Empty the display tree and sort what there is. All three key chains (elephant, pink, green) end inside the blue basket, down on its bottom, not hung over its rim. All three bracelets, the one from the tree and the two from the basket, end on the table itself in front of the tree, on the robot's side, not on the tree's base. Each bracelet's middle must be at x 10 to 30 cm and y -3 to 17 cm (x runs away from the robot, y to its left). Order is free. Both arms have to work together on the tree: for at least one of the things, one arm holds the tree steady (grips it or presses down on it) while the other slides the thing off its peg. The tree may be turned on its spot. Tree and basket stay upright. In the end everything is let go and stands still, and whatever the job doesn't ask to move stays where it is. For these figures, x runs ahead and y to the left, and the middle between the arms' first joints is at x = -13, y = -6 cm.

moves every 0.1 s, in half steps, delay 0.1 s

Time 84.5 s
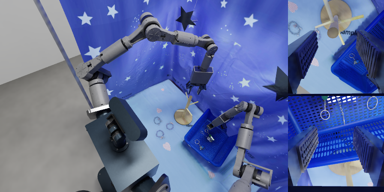C555 R610744360492599514415500448043e606688281 L577700396501600500600499492047e508592394

hold
hold
hold
hold
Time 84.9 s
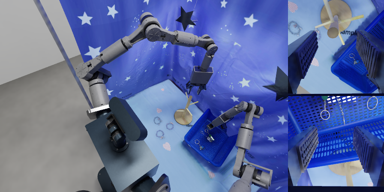C555 R610744360492599514415500448043e606688281 L577700396501600500600499492047e508592394

done
